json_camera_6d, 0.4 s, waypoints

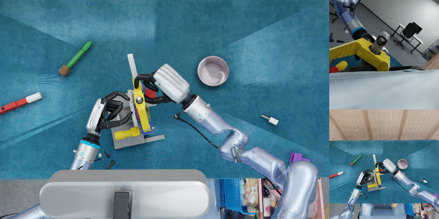R -75 -51 896, -94 32 15, -35 -83 -43, 16, tips -14 96 110, -33 107 139, -35 76 91, -47 74 74, -61 70 60. L -101 -9 926, 93 -27 -27, -23 -96 15, 33, tips 9 94 120, 30 117 147, 31 83 91, 43 84 73, 56 79 58. Camera 1152, 0 -16 -99
{"right": {"position": [-0.075, -0.051, 0.896], "rotation": [0.014, 0.457, -0.890, -0.349, -0.832, -0.432], "gripper": 0.016, "thumb": [-0.014, 0.096, 0.110], "index": [-0.033, 0.107, 0.139], "middle": [-0.035, 0.076, 0.091], "ring": [-0.047, 0.074, 0.074], "little": [-0.061, 0.070, 0.060]}, "left": {"position": [-0.101, -0.009, 0.926], "rotation": [0.296, 0.078, 0.952, -0.234, -0.960, 0.151], "gripper": 0.033, "thumb": [0.009, 0.094, 0.120], "index": [0.030, 0.117, 0.147], "middle": [0.031, 0.083, 0.091], "ring": [0.043, 0.084, 0.073], "little": [0.056, 0.079, 0.058]}}

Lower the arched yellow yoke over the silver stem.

{"right": {"position": [-0.073, -0.052, 0.897], "rotation": [0.010, 0.456, -0.890, -0.353, -0.831, -0.430], "gripper": 0.032, "thumb": [-0.015, 0.095, 0.113], "index": [-0.033, 0.111, 0.141], "middle": [-0.035, 0.076, 0.091], "ring": [-0.047, 0.074, 0.074], "little": [-0.061, 0.070, 0.060]}, "left": {"position": [-0.101, -0.009, 0.926], "rotation": [0.296, 0.078, 0.952, -0.233, -0.961, 0.151], "gripper": 0.039, "thumb": [0.009, 0.094, 0.119], "index": [0.030, 0.116, 0.146], "middle": [0.031, 0.083, 0.091], "ring": [0.043, 0.084, 0.073], "little": [0.056, 0.079, 0.058]}}
